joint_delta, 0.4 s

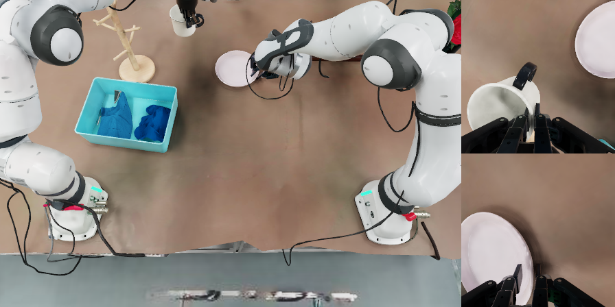R joints 37 36 4 -115 46 169 20, 518 -97 24, 16 38 -91, -37 -84 -41, 22. L joints -18 35 -20 -84 23 119 13, 631 171 182, 13 9 -99, -83 -53 -15, 8. Camera -282 10 1094, 39 0 -92, 1 -100 1

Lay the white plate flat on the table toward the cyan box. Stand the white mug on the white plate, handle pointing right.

R511447480459488485517500 L499502500503500499500492
